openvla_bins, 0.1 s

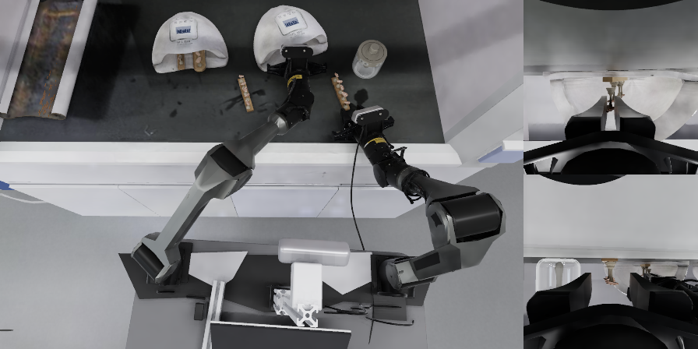R 245 -171 916, -24 -74 62, -97 25 -8, 40. L 95 -349 965, -1 -80 59, -100 1 0, 9. Camera 852, 0 -31 -95

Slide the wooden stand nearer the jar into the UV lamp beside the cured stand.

128 128 128 128 128 128 119 128 128 128 128 128 128 23
